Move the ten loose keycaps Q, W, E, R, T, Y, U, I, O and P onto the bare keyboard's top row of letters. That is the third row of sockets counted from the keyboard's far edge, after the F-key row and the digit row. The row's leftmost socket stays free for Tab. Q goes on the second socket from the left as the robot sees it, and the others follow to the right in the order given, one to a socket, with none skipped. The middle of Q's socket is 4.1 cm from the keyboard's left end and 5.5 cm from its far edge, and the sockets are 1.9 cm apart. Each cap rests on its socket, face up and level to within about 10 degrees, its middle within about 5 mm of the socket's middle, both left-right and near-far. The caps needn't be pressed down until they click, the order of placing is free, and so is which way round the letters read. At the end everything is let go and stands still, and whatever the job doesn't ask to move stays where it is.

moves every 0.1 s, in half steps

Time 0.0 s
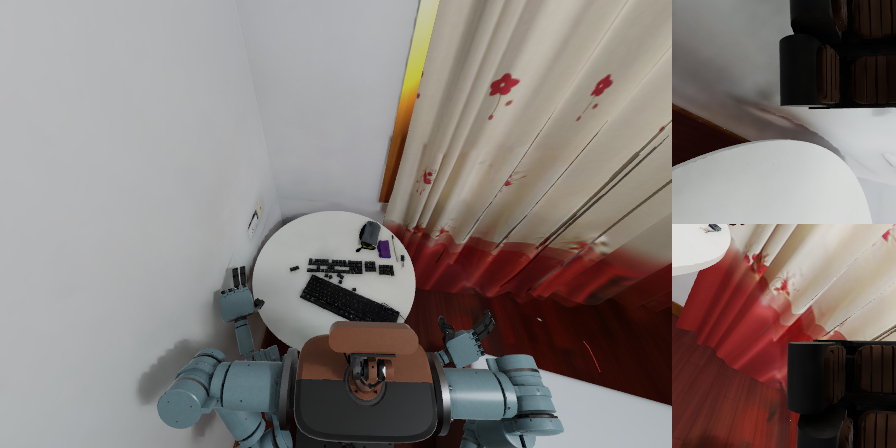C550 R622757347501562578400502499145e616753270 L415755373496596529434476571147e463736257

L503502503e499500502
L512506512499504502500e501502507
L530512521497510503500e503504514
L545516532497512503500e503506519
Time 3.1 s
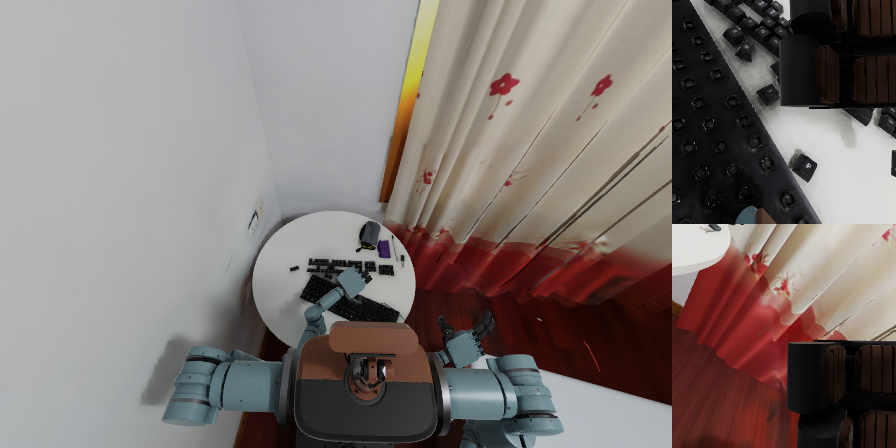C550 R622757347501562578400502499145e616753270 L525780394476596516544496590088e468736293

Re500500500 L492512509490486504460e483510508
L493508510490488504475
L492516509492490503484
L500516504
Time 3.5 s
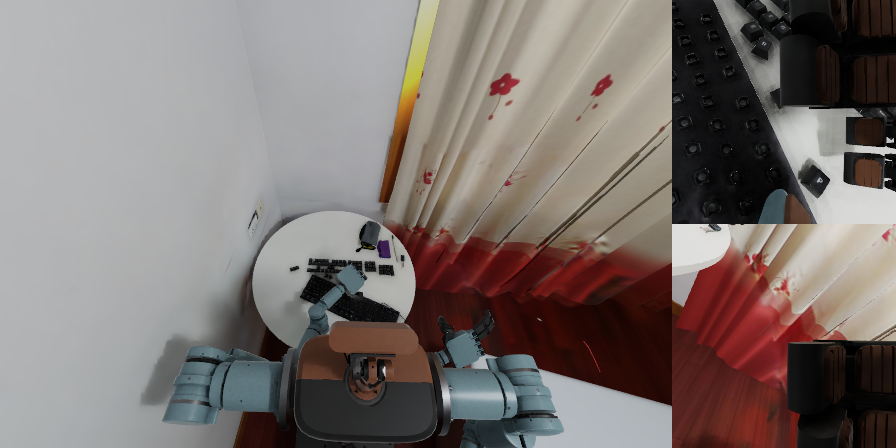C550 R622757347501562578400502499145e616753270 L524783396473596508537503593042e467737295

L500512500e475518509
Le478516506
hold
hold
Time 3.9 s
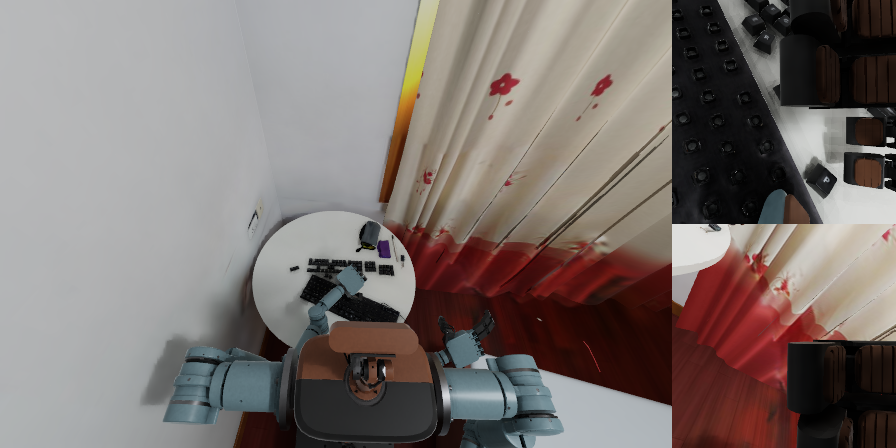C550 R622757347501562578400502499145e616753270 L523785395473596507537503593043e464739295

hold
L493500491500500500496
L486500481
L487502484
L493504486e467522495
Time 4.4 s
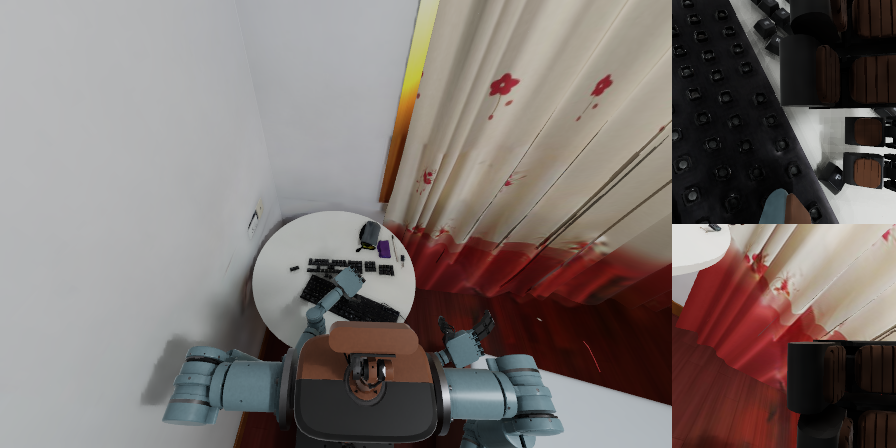C550 R622757347501562578400502499145e616753270 L522784393473596507537503593041e463740293

L497508492e460524507
L496516500
L500508504500506500500
L504502506498510499500
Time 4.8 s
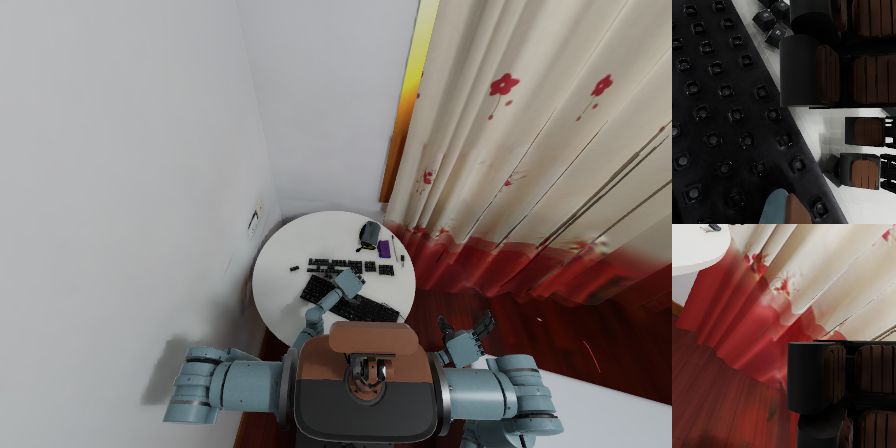C550 R622757347501562578400502499145e616753270 L522785393474596508540503592039e457743296

L503500512500516500500
L504500515502522501500e463508552
L502500516501524503500e460504557
L501502518501524503500
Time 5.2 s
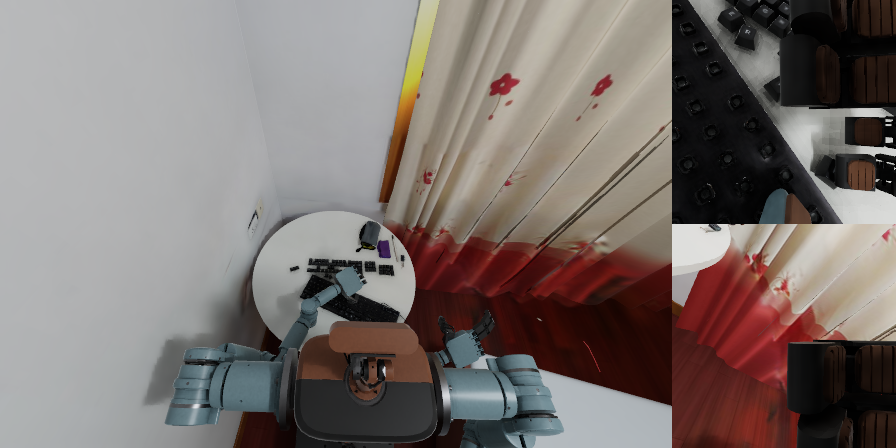C550 R622757347501562578400502499145e616753270 L523786395475596512555503584037e451744305

L505498519502522501500
L506498518500522500500
L506498518500522500500
L505496519500522500500
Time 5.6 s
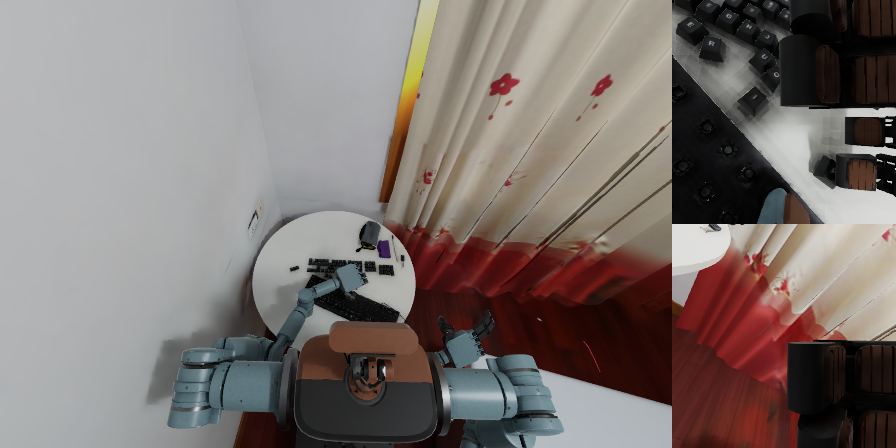C550 R622757347501562578400502499145e616753270 L525786397478596515568504573038e449741314

L500500500500500500500
L500500500500500500500
L498512488503512503500
L495498496
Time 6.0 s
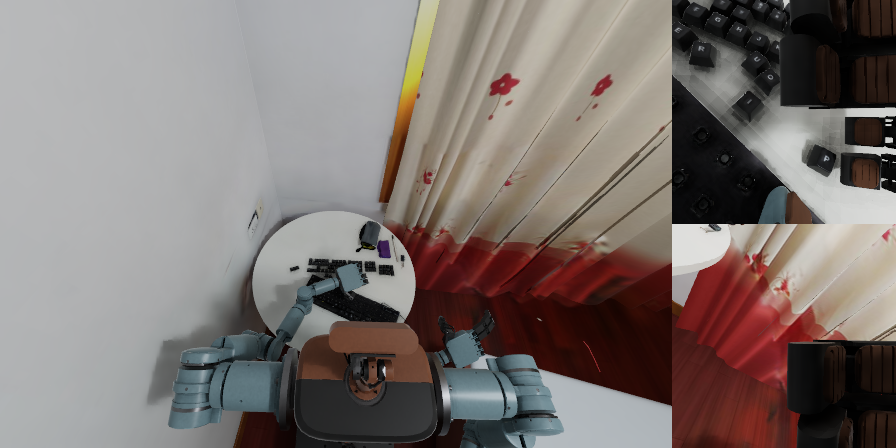C550 R622757347501562578400502499145e616753270 L524786397477596517570504572039e448740317

L497500497
hold
hold
hold
L501476503504492495505
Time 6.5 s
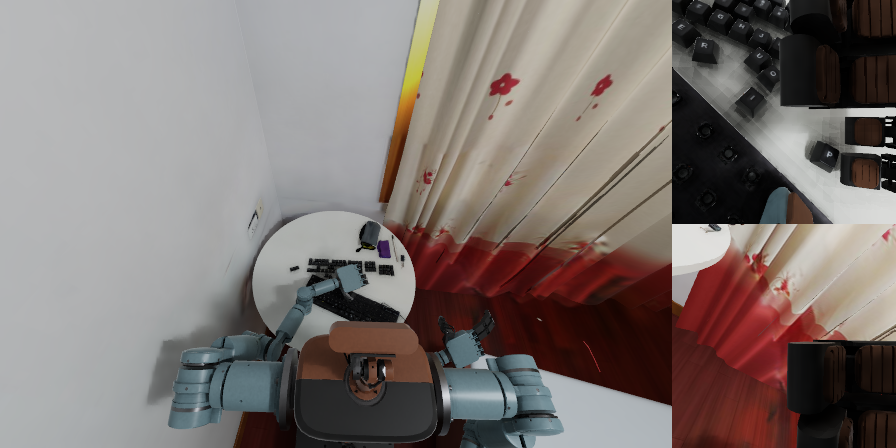C550 R622757347501562578400502499145e616753270 L524785397478596517569503572039e448741315

L501454507507482490506
L502472510504470491500
L503494514501460492500
L505502509493468495500
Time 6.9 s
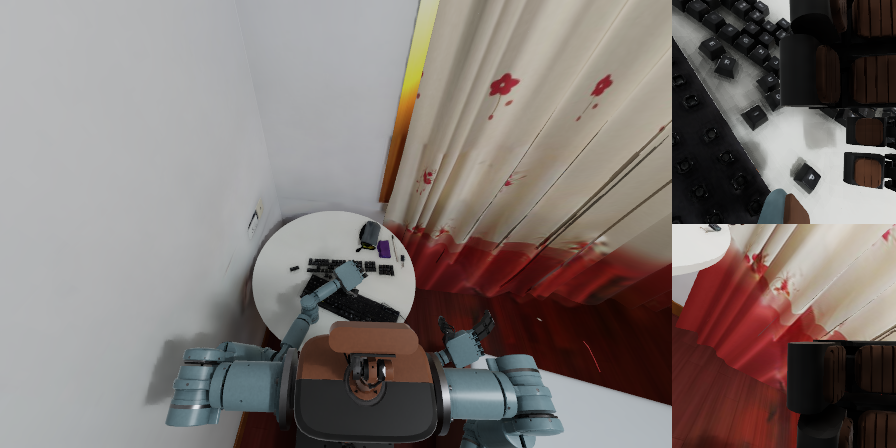C550 R622757347501562578400502499145e616753270 L524781400479597514550498586043e453742306

L506506501486476498500
L503510503494488499500
L502518501
L501512498e494502504
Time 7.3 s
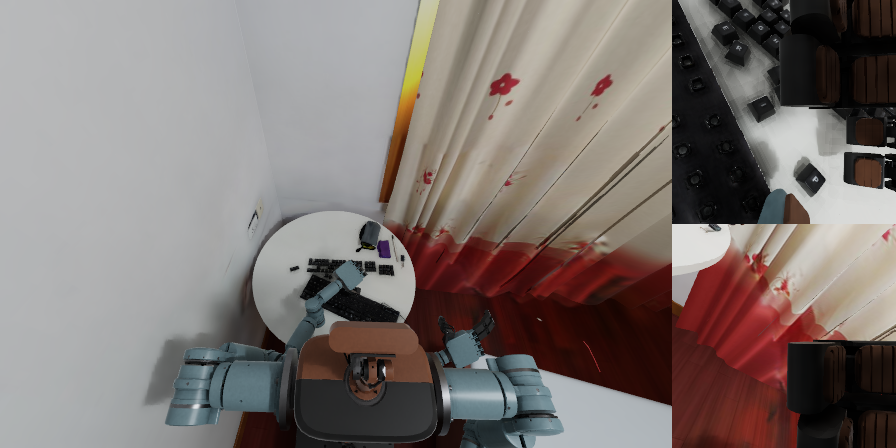C550 R622757347501562578400502499145e616753270 L525783400479597509543501590043e457741305

Le490504504
hold
hold
hold
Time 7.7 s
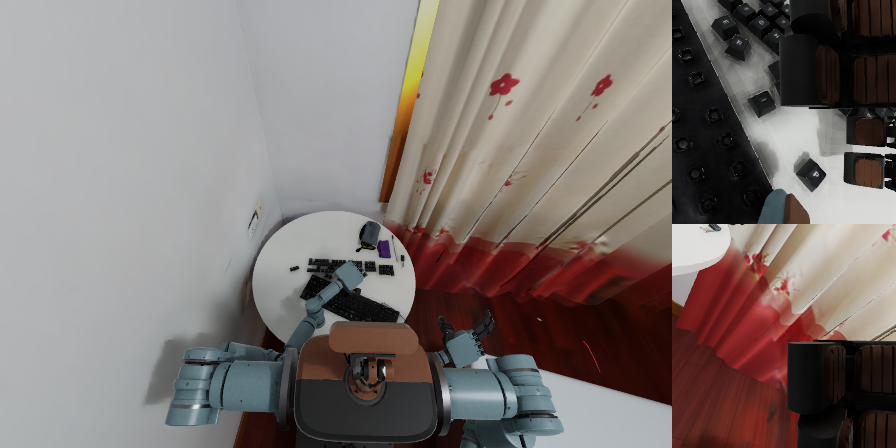C550 R622757347501562578400502499145e616753270 L525783400479597508543501590043e456741305

L500504511502500501484
L498508521502500501484
L501508518
L502510512
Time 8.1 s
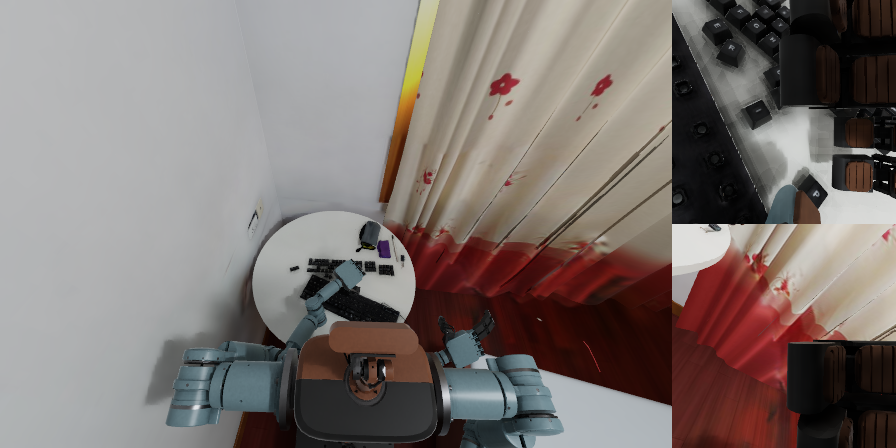C550 R622757347501562578400502499145e616753270 L524786404478597509543501590026e458739308

L502514505
L502516501e496498509
L502512501e492500508
L500508500
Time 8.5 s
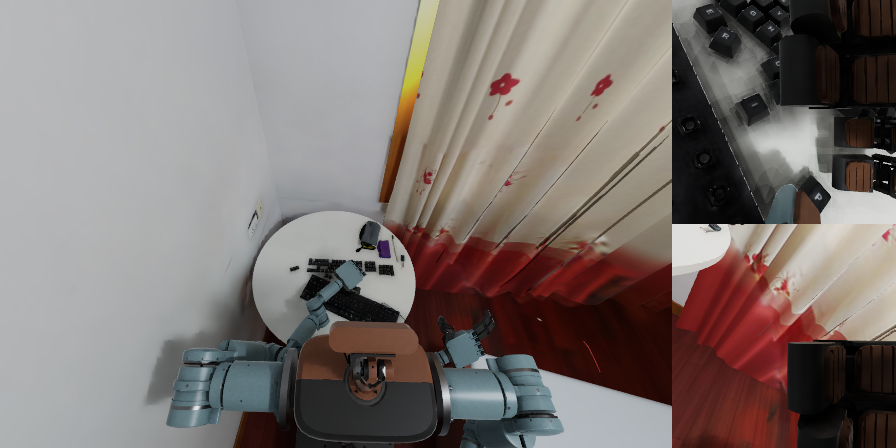C550 R622757347501562578400502499145e616753270 L525788404479597509543501590026e458738309

L501506503
L503506508
L502504505498500499488
L502502501498500499488
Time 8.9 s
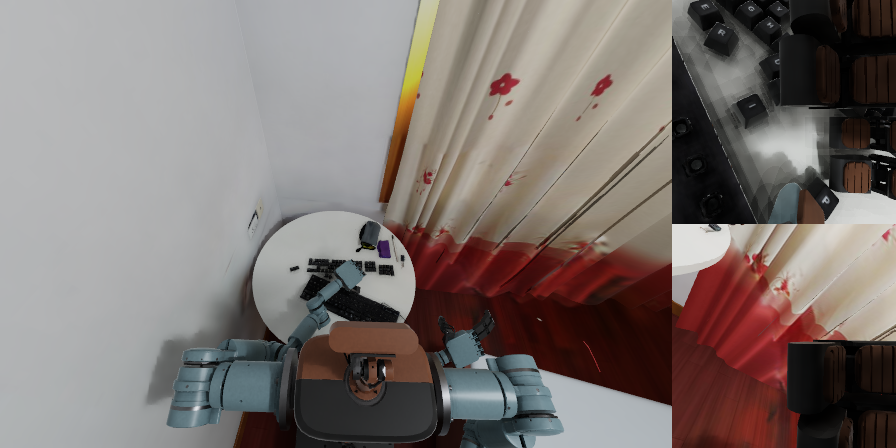C550 R622757347501562578400502499145e616753270 L525789405479597509543502590019e459737311

hold
hold
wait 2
L500480500
L501460498
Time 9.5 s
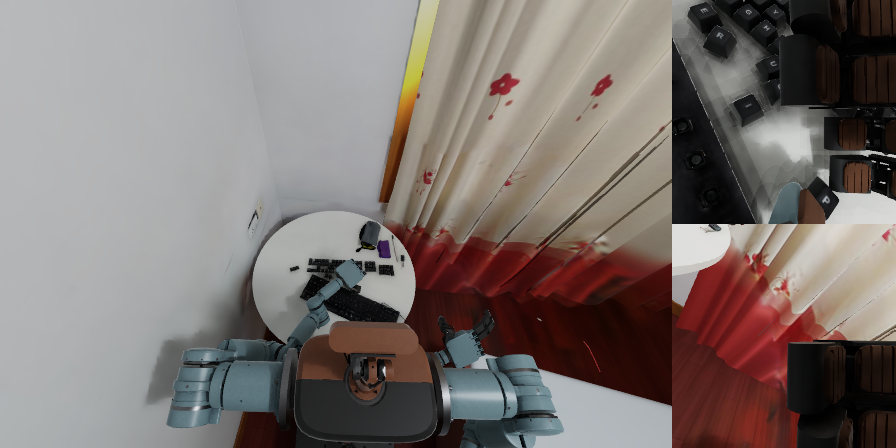C550 R622757347501562578400502499145e616753270 L526786405480598507543502590017e456739310

L492454479506508501500
L481456459508514501500
L468480432513524501500
L459498413516532498500
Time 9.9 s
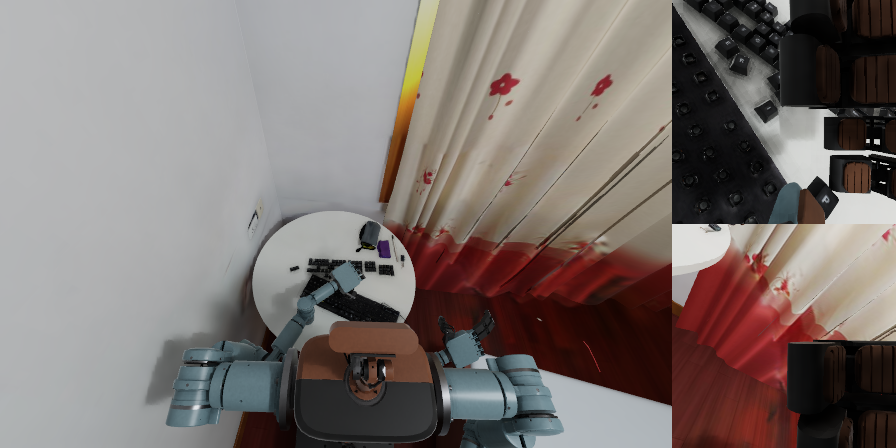C550 R622757347501562578400502499145e616753270 L521778394483597517555495583017e442747306

L468506423509524495500
L476506444506516496500
L488516471503508499500
L496522494
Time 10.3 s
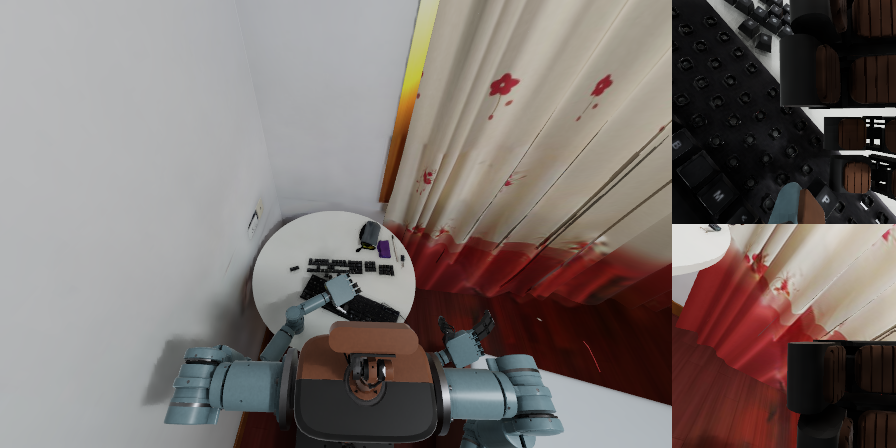C550 R622757347501562578400502499145e616753270 L517781384487596523564491577017e433751299

L500512500
hold
hold
hold
L500508500
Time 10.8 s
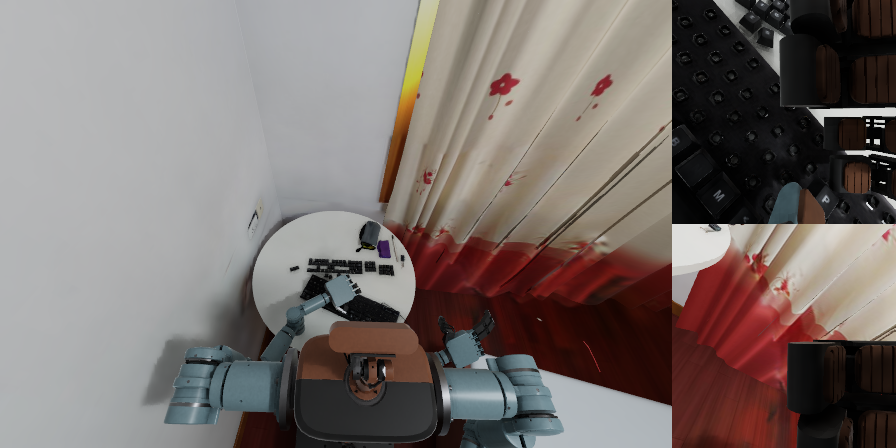C550 R622757347501562578400502499145e616753270 L517782384487597522564491577017e434751299

L501516498
L501516498
L501512498
L500508500
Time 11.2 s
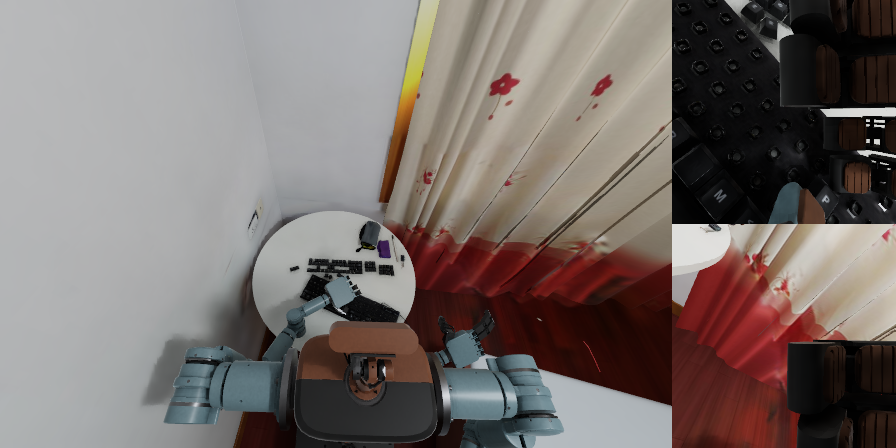C550 R622757347501562578400502499145e616753270 L517785383487597522564491577017e436751298

L500506500
L500502500500500500516
L500502500500500500516
L500502500500500500506
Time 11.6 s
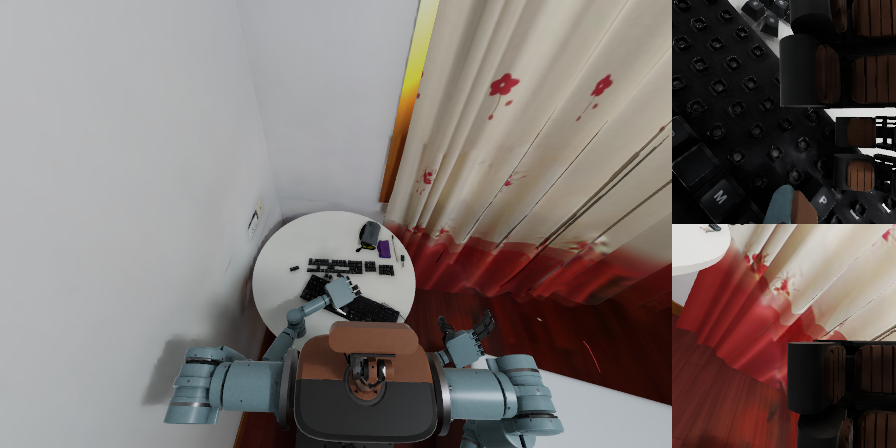C550 R622757347501562578400502499145e616753270 L517786383487597523564491577029e436751298

hold
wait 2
L500490500
L501480498
L495476517498498504508
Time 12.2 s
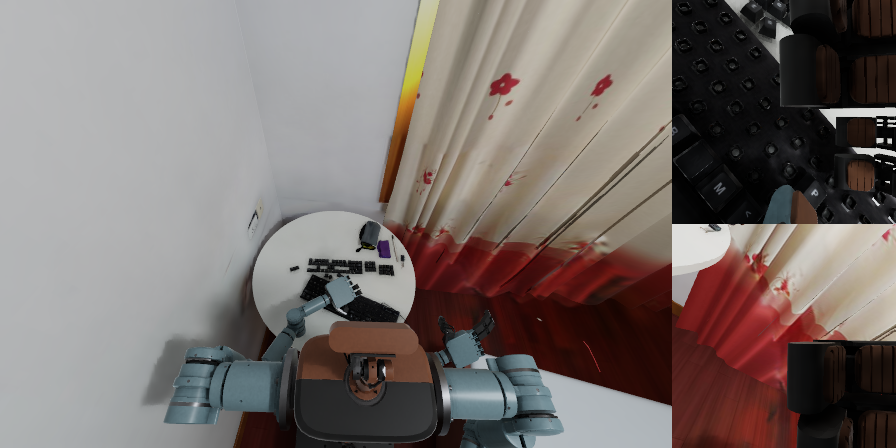C550 R622757347501562578400502499145e616753270 L518783383487597521563492577031e435751299

L490478535498498506507
L484486563496496509510
L476496586493492512508
L473496595492490514500
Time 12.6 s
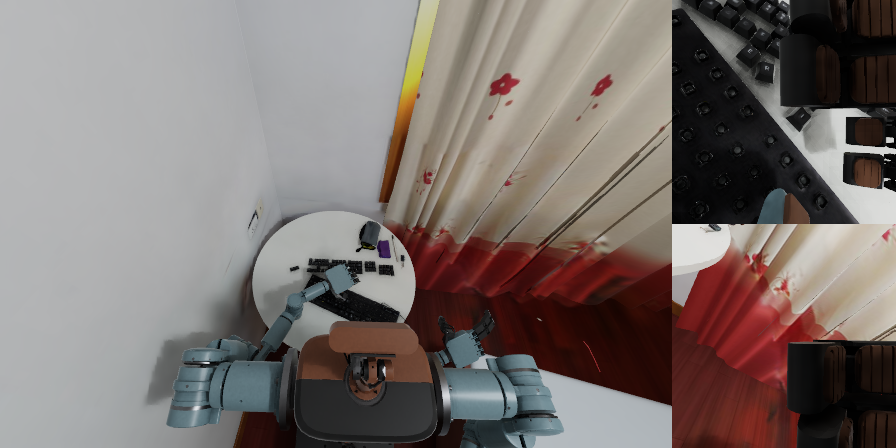C550 R622757347501562578400502499145e616753270 L513782397479597514560501580042e434747312

L474496596490490513500
L481498570494494508500
L489498545496496505500
L495510522
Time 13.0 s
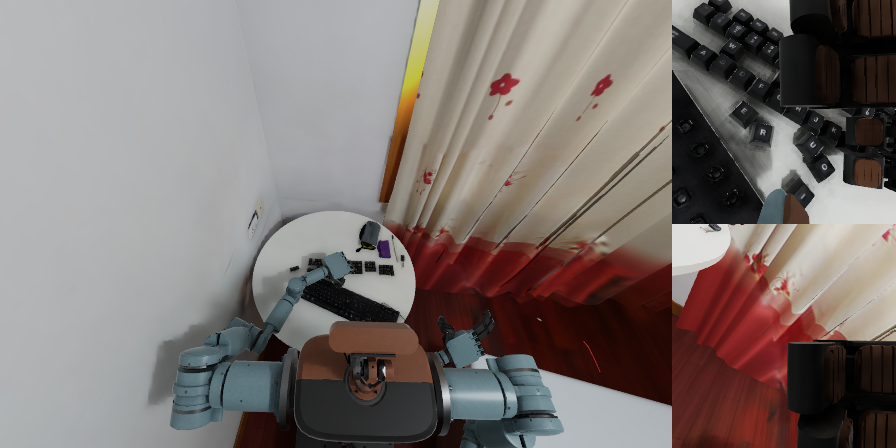C550 R622757347501562578400502499145e616753270 L509782411472596509556509583042e436740324

L499516506
L502510501
hold
hold
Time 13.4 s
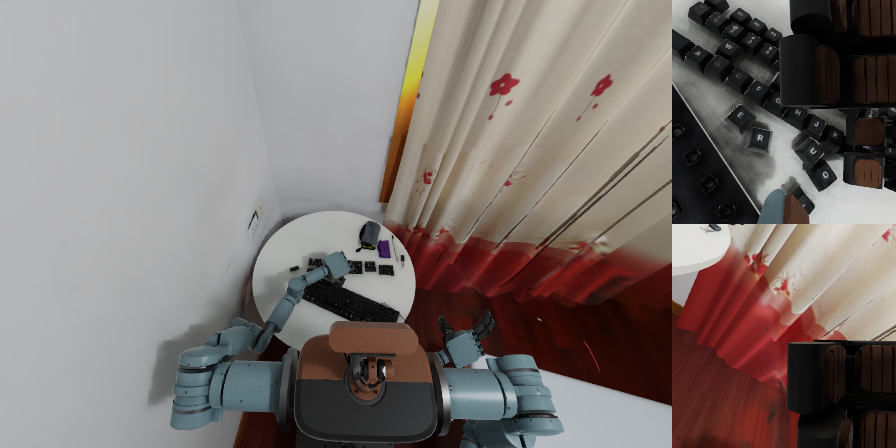C550 R622757347501562578400502499145e616753270 L509784411472596509556509583042e437739324

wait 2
L489498500500506500496
L478498500500512500500
L478500501502510501500
L484500502
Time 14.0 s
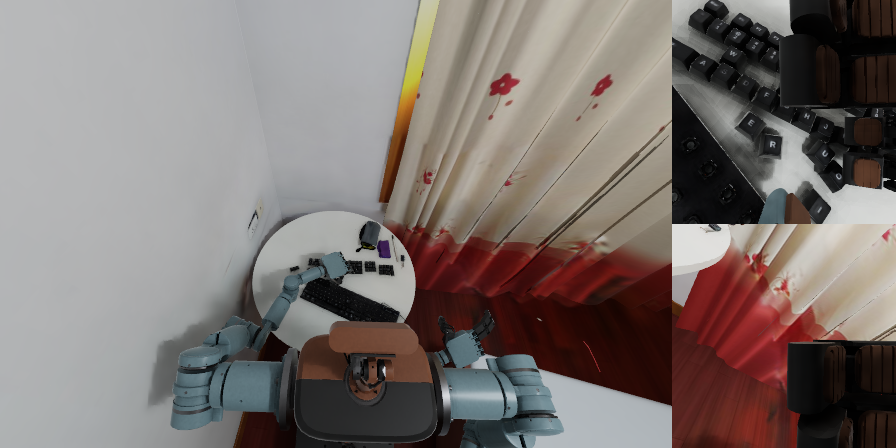C550 R622757347501562578400502499145e616753270 L506784411473596511561508579040e435739326

L493510501
L499520502
L509514495
L519502491
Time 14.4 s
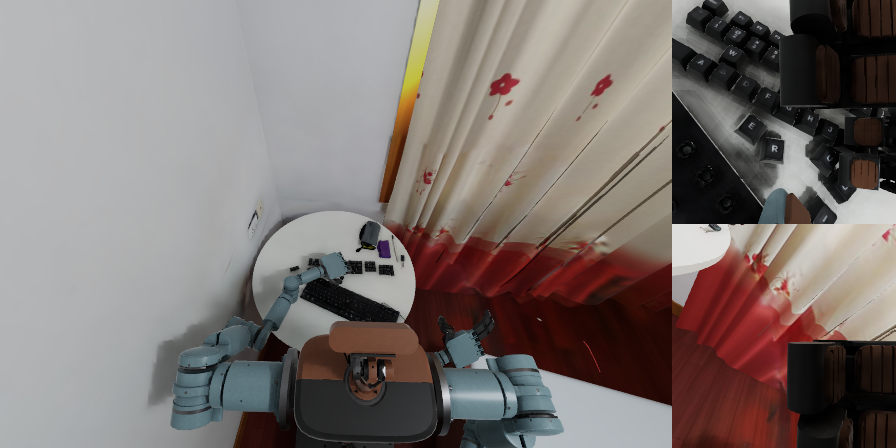C550 R622757347501562578400502499145e616753270 L506785411473596512561508579038e436738326

L531500487
L541502485
L536500487
L526500489
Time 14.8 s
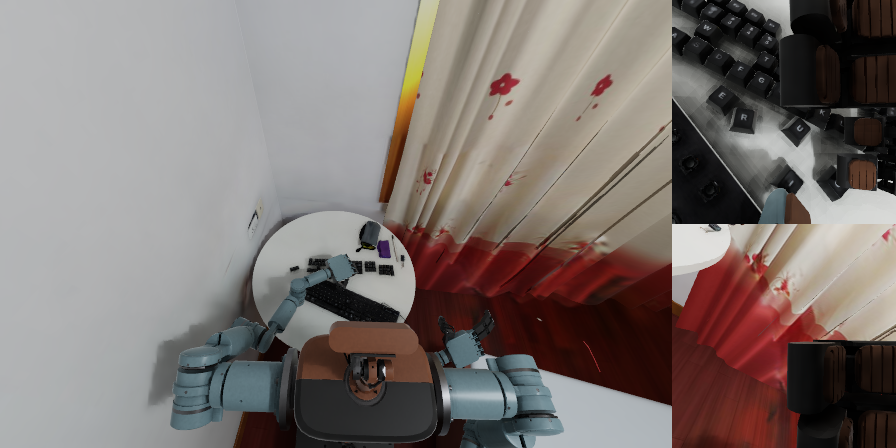C550 R622757347501562578400502499145e616753270 L514785409473596511561508579037e440738324

L514490493
L506478496
L509474504509498495506
L513472510520494489506
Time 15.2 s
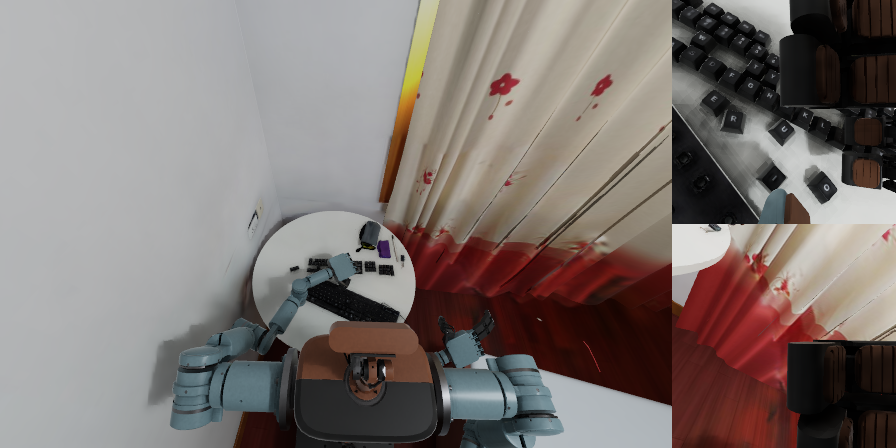C550 R622757347501562578400502499145e616753270 L516781409475595516560502580041e441739322

L517486505522490485500
L516502503520490484500
L512514497507496488500
L506520496
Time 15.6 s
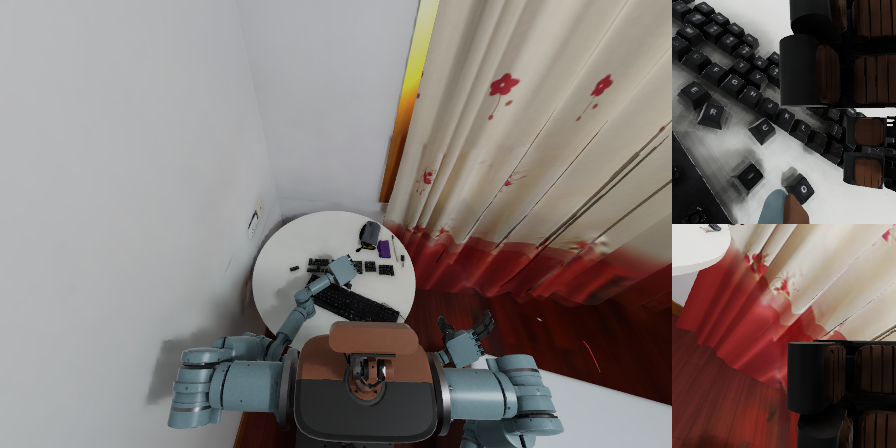C550 R622757347501562578400502499145e616753270 L519782410482595527556488582042e448741315

L501512498
hold
hold
hold
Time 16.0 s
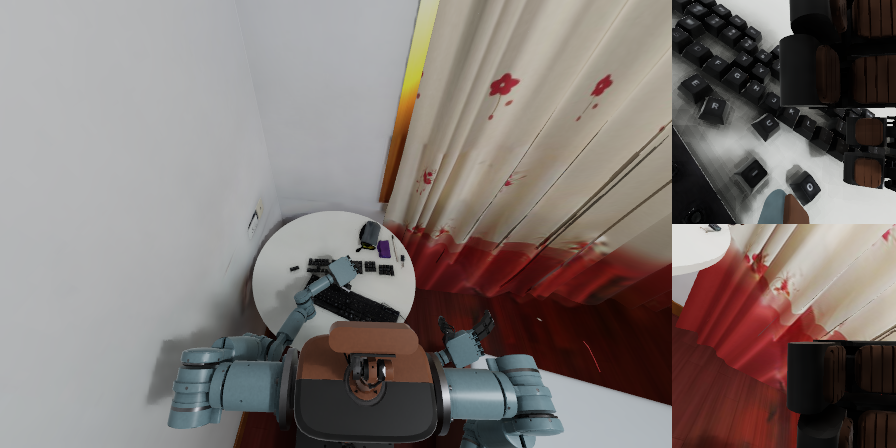C550 R622757347501562578400502499145e616753270 L518783409482595526556488582043e449740316

L500504504500500500485
L501508509500500500485
L501512509
L502514505
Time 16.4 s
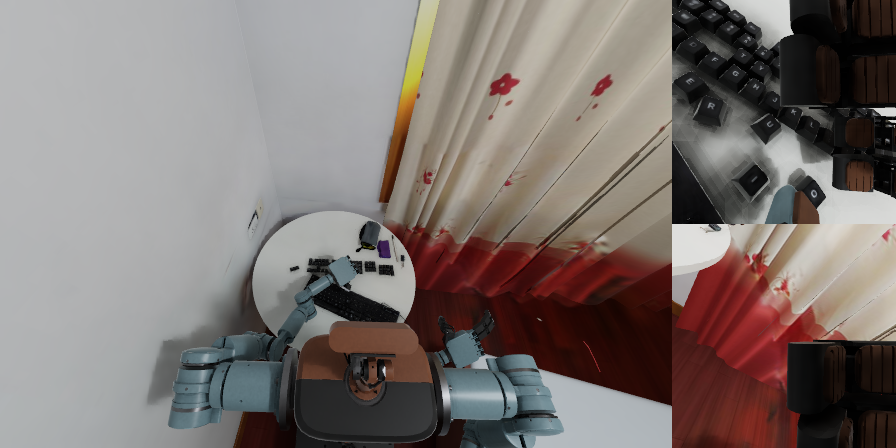C550 R622757347501562578400502499145e616753270 L518785411482595526556488582027e450739318

L501520503
L502522501
L500516500
L500508500
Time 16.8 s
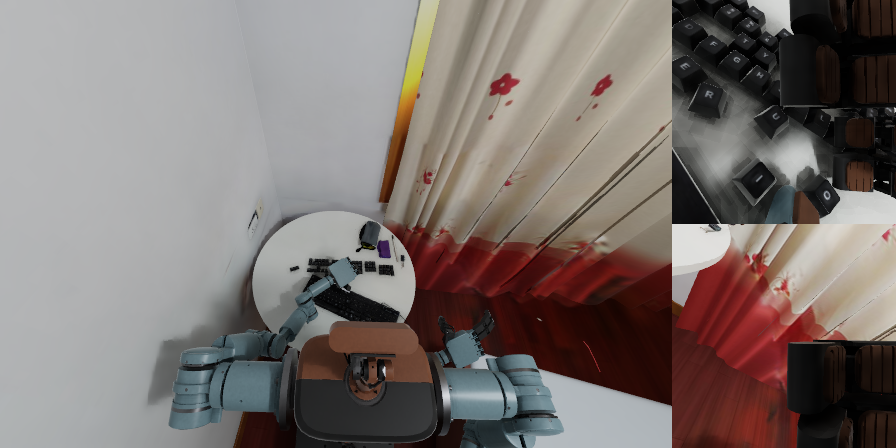C550 R622757347501562578400502499145e616753270 L519789411482595526556488582027e451737320

L501504503500500500487
L503502503500500500487
hold
hold
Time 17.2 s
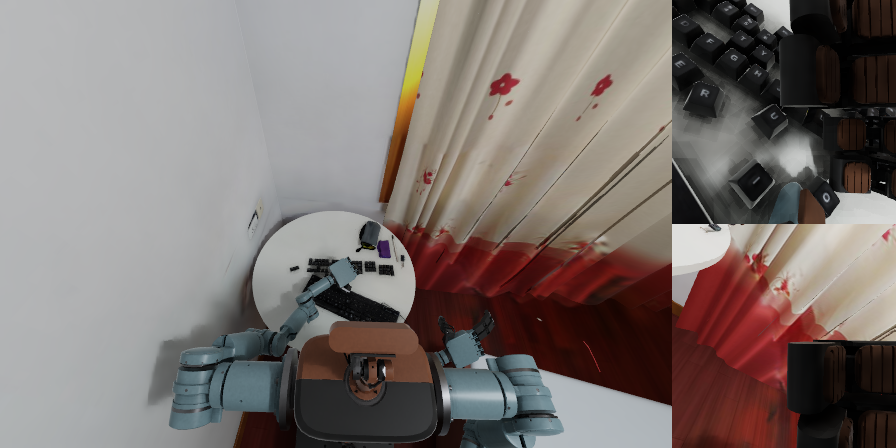C550 R622757347501562578400502499145e616753270 L519789411482595526556488582017e452736320

hold
hold
L500480500
L500460500
L491460475501498503500
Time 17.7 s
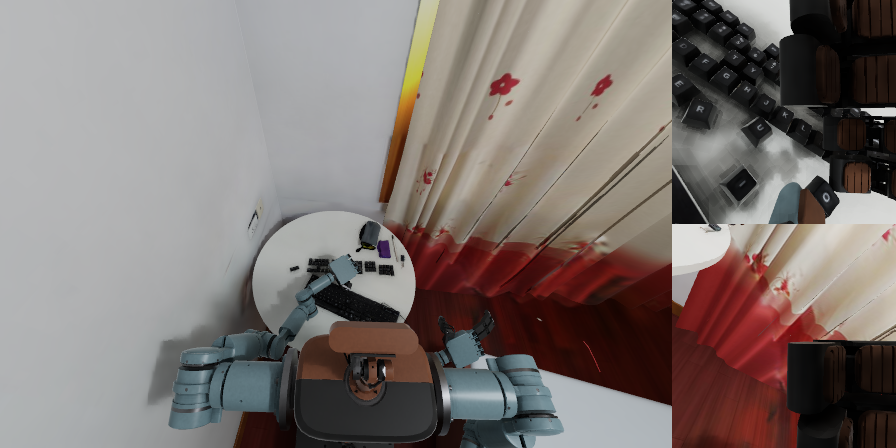C550 R622757347501562578400502499145e616753270 L519783411483595525555488582017e449739317

L486464446
L479484411498498504500
L473500386498494504500
L476508403
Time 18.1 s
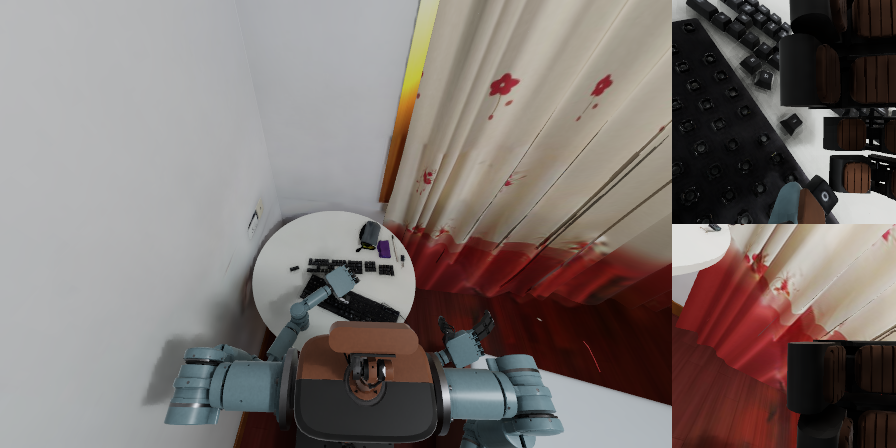C550 R622757347501562578400502499145e616753270 L515779392481595524553490584017e439750300

L482508429498498504500
L492514464
L497520492
L501512498
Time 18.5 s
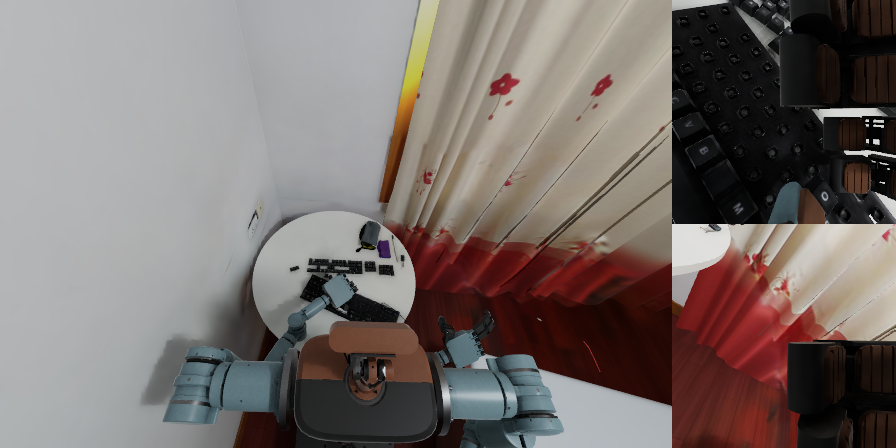C550 R622757347501562578400502499145e616753270 L513782385479595523552491585017e436752293

hold
hold
hold
L500506500
L502514501
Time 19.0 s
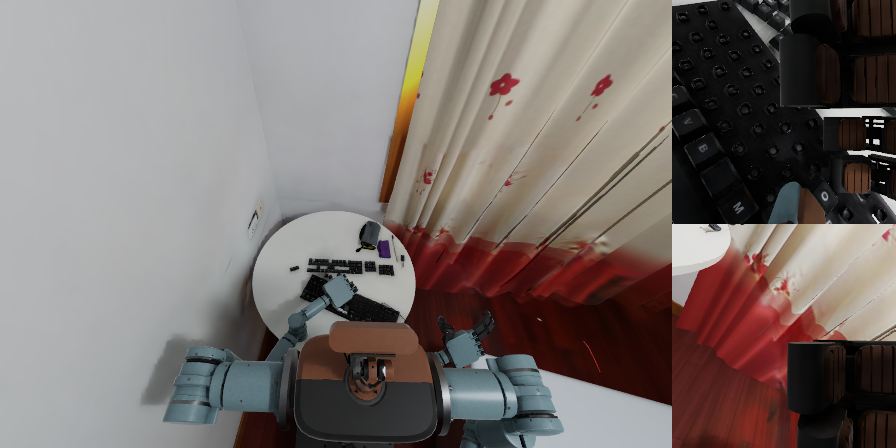C550 R622757347501562578400502499145e616753270 L513783385479595523552491585017e437752292

L503514499
L501512498
L500508500
L500504500
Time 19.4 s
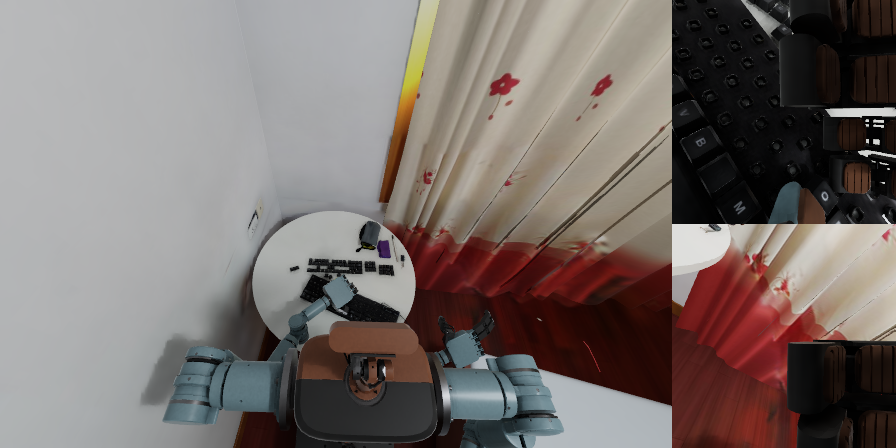C550 R622757347501562578400502499145e616753270 L513785385479595523552491585017e438752292

L500502500498500499516
L501502498498500499516
L500500500502500501506
hold
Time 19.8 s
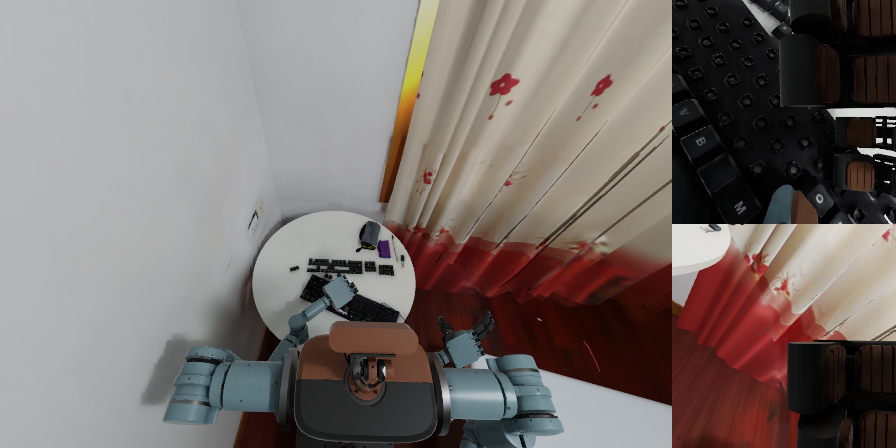C550 R622757347501562578400502499145e616753270 L513785385479595523552491585028e438752292

hold
hold
L500484500
L500466500
L493474521497504503508
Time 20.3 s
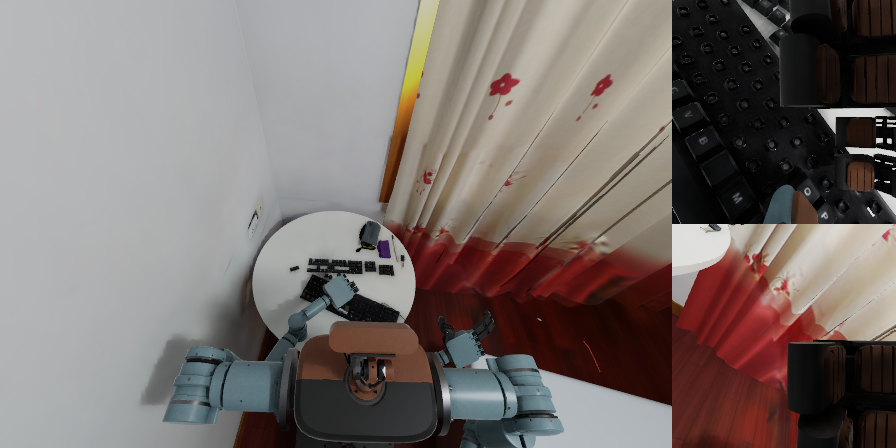C550 R622757347501562578400502499145e616753270 L514782385480596520553493585031e435751295

L486486542493508506508
L476492570489510511510
L472496592486514513508
L475496579491512511500
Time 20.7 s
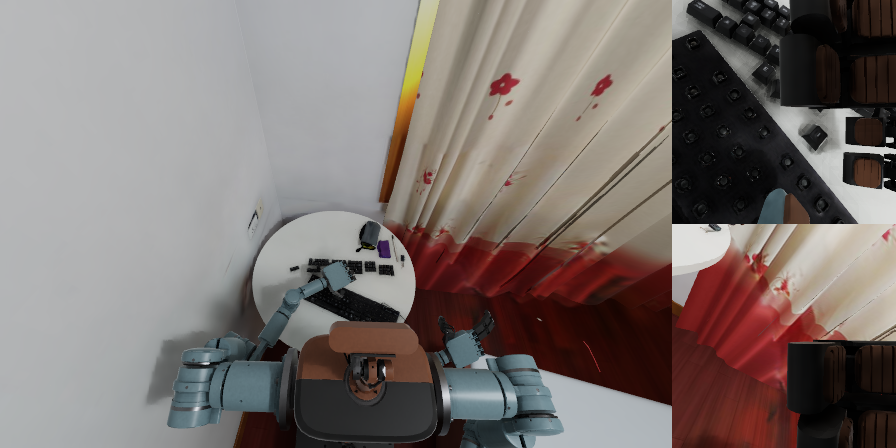C550 R622757347501562578400502499145e616753270 L509781400475596513560505580042e431746314

L481498559492508508500
L492508529
L498514510
L501510498
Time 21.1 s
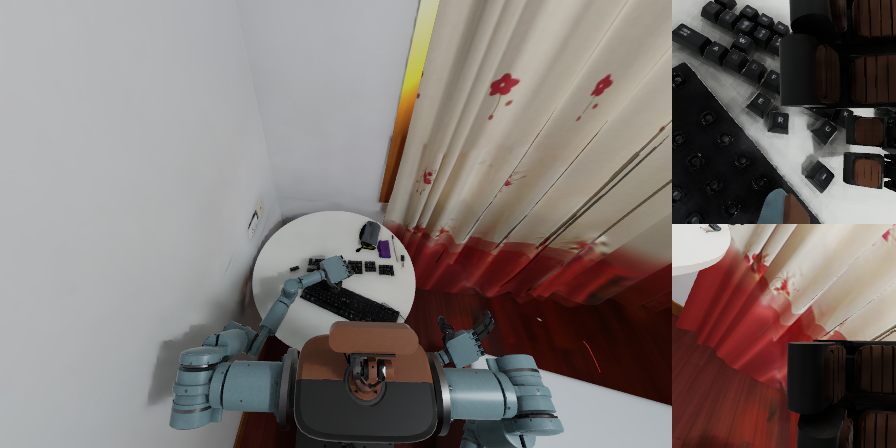C550 R622757347501562578400502499145e616753270 L507783405472595511562509578042e432742322

hold
hold
hold
L488502493500500500506
L471502486500500500506
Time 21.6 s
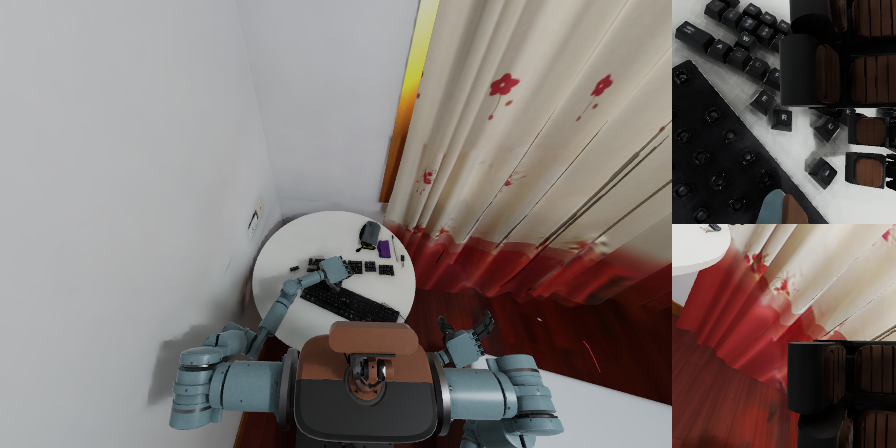C550 R622757347501562578400502499145e616753270 L505783404473596511562509578046e431743321

L472504488
L482502492
L491508496
L498512499
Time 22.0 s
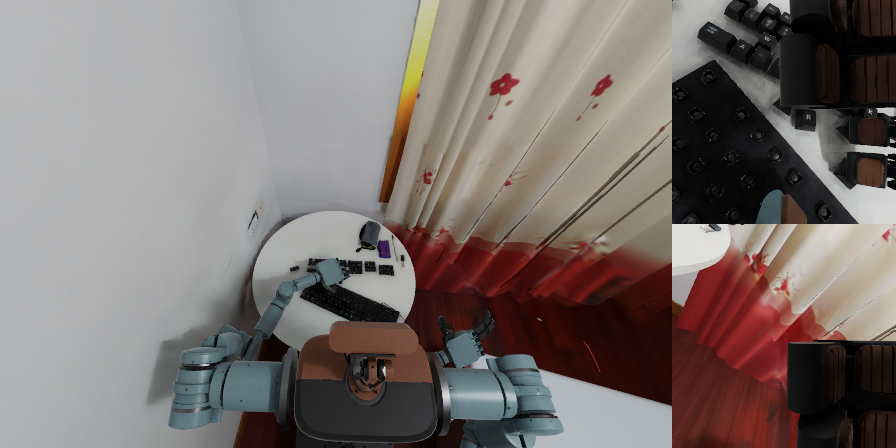C550 R622757347501562578400502499145e616753270 L502784403472595511562509578047e428744319

L512508498
L522502500
L534500502
L546498500
